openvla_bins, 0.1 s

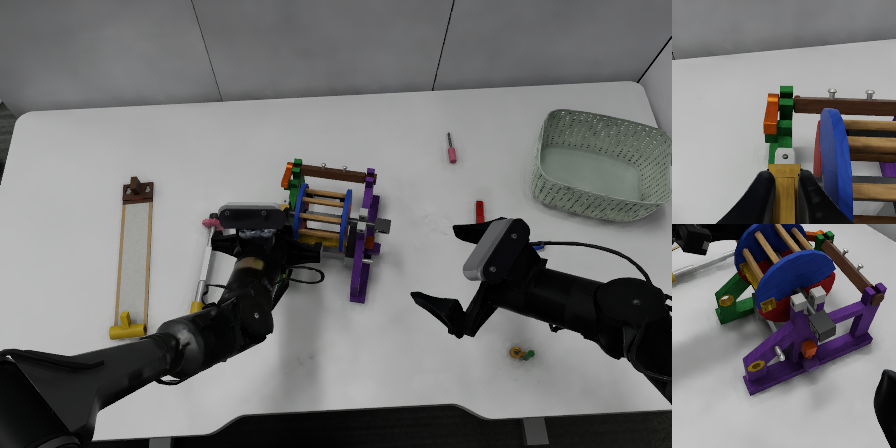R 133 51 698, -70 -20 68, 56 -75 36, 99. L -81 -10 792, 14 -56 82, 99 11 -9, 10. Camera 861, -2 -43 -90

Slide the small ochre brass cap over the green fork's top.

128 128 128 128 128 128 255 128 126 129 128 128 128 0
